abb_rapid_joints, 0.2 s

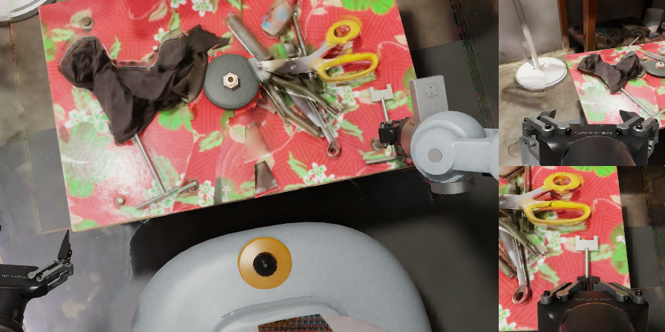R joints 32 28 -109 122 127 -6 48, 384 -265 15, 35 -1 -94, -2 -100 0, 7. L joints 113 -81 -74 -136 -12 34 45, 306 336 133, 80 -19 -57, -25 -97 -3, 102. Camera 147 35 1113, 19 -4 -98, -20 -98 0
T_ROB_R: MoveAbsJ [32.5,27.7,-109.1,121.5,126.6,-5.5,47.6], vmax, fine, tool0;
T_ROB_R: g_MoveTo 6.6;
T_ROB_L: MoveAbsJ [113.4,-80.6,-73.8,-136.0,-12.3,34.2,44.6], vmax, fine, tool0;
T_ROB_L: g_MoveTo 101.8;

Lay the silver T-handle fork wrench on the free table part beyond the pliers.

T_ROB_R: MoveAbsJ [32.1,27.9,-109.2,121.2,126.5,-5.4,47.3], vmax, fine, tool0;
T_ROB_R: g_MoveTo 0.0;
